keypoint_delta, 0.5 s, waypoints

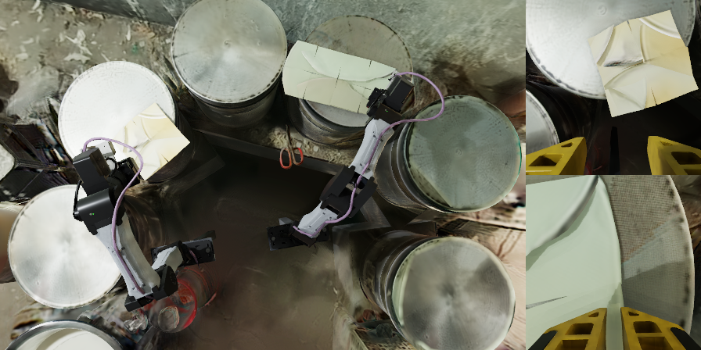R 411 1188 333, 31 84 45, 87 -5 -49, 9. L -359 993 87, -17 90 40, 91 -2 41, 39. Camera 2111, 2 100 7, 100 -2 0

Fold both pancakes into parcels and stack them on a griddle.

R523496495526479519510481525 L501499500503501501495500497
